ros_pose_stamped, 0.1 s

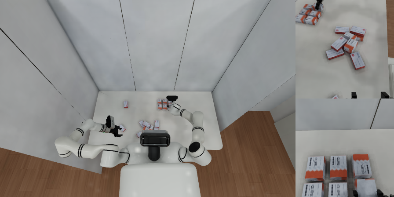R 525 -183 43, 50 -1 -86, -2 -100 0, 38. L 241 266 159, 11 -53 -84, -98 -20 0, 49. Camera -159 16 1396, 50 2 -87, -1 -100 -2
right_pose: {position: {x: 0.5250, y: -0.1826, z: 0.0427}, orientation: {x: 0.965, y: -0.007, z: 0.260, w: 0.003}}
right_gripper: {position: 0.0375}
left_pose: {position: {x: 0.2408, y: 0.2664, z: 0.1590}, orientation: {x: 0.744, y: -0.605, z: 0.219, w: 0.177}}
left_gripper: {position: 0.0493}

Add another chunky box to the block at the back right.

right_pose: {position: {x: 0.5242, y: -0.1821, z: 0.0346}, orientation: {x: 0.966, y: -0.006, z: 0.260, w: 0.003}}
right_gripper: {position: 0.0208}
left_pose: {position: {x: 0.2408, y: 0.2664, z: 0.1589}, orientation: {x: 0.745, y: -0.605, z: 0.218, w: 0.178}}
left_gripper: {position: 0.0497}
